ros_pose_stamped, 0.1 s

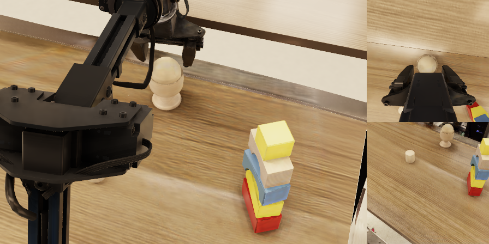R 464 66 102, 26 3 -97, 16 -99 1, 49. Camera -3 -113 589, 59 19 -79, 31 -95 0
pose: {position: {x: 0.4636, y: 0.0660, z: 0.1017}, orientation: {x: -0.988, y: -0.079, z: -0.131, w: 0.007}}
gripper: {position: 0.0494}

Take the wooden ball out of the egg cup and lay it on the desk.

pose: {position: {x: 0.4627, y: 0.0689, z: 0.1005}, orientation: {x: -0.989, y: -0.083, z: -0.125, w: 0.007}}
gripper: {position: 0.0502}
